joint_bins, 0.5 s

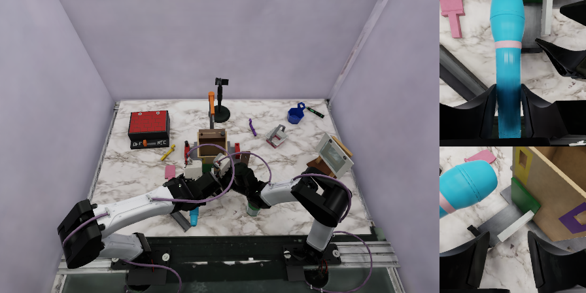R joints 49 102 39 40 -3 -3, 287 42 57, 56 72 -41, 80 -60 2, 57. L joints -59 74 50 -44 -31 -55, 193 118 104, 60 1 -80, 3 -100 1, 34. Camera -158 45 954, 56 -2 -83, -2 -100 2

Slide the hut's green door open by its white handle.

128 128 128 128 128 128 168 128 128 128 127 128 128 0
